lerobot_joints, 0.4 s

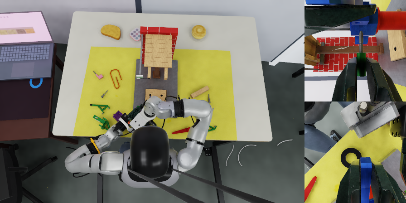R joints -105 -41 74 -24 39 44 66, 174 24 125, -23 22 -95, 69 72 0, 10. L joints -5 64 -40 -39 50 10 14, 241 49 115, 71 -70 -2, -1 2 -100, 10. Camera -5 0 1024, 30 -1 -96, 0 -100 1
{"right_j1.pos": -105.4, "right_j2.pos": -40.9, "right_j3.pos": 74.4, "right_j4.pos": -24.2, "right_j5.pos": 39.1, "right_j6.pos": 44.4, "right_j7.pos": 65.7, "right_grip.pos": 12, "left_j1.pos": -4.8, "left_j2.pos": 64.2, "left_j3.pos": -40.1, "left_j4.pos": -39.0, "left_j5.pos": 50.1, "left_j6.pos": 10.1, "left_j7.pos": 13.6, "left_grip.pos": 13}

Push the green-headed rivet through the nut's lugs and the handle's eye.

{"right_j1.pos": -105.3, "right_j2.pos": -40.1, "right_j3.pos": 75.0, "right_j4.pos": -19.1, "right_j5.pos": 37.9, "right_j6.pos": 42.1, "right_j7.pos": 67.4, "right_grip.pos": 0, "left_j1.pos": -4.8, "left_j2.pos": 64.2, "left_j3.pos": -40.1, "left_j4.pos": -39.0, "left_j5.pos": 50.1, "left_j6.pos": 10.1, "left_j7.pos": 13.6, "left_grip.pos": 0}
